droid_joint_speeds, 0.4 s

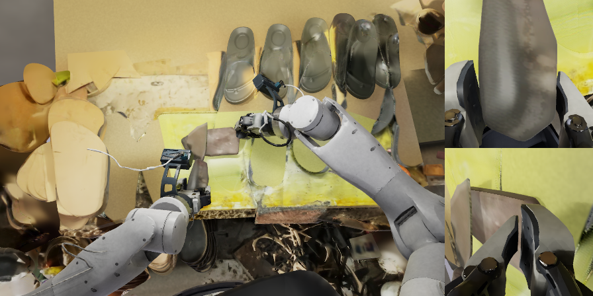R joints -38 -50 27 -76 24 26 42, 549 -98 36, 36 62 -70, -12 -71 -70, 0. L joints 65 -62 -33 -116 44 47 -57, 393 24 51, 52 -34 -79, -27 -94 23, 52. Camera 127 2 957, 37 -5 -93, -14 -99 0

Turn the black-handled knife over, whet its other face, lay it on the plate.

[-0.02, -0.01, -0.01, 0.03, -0.01, -0.04, -0.01, 1.00, 0.10, -0.04, -0.07, 0.03, 0.07, -0.06, -0.02, 0.91]
